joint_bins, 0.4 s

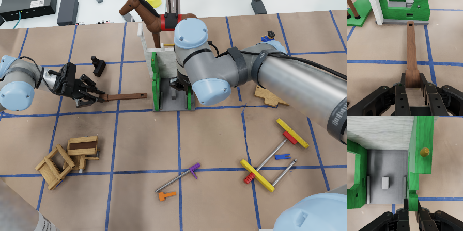R joints 109 -64 95 -127 -92 18, 574 -47 100, 9 0 -100, 2 -100 1, 13. L joints -67 -121 -104 -64 49 118, 599 293 40, 2 -70 -71, -100 -4 0, 26. Camera 175 -20 791, 40 4 -91, -2 -100 -5

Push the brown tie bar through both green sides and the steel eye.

129 128 129 127 128 133 0 128 128 128 128 128 128 1
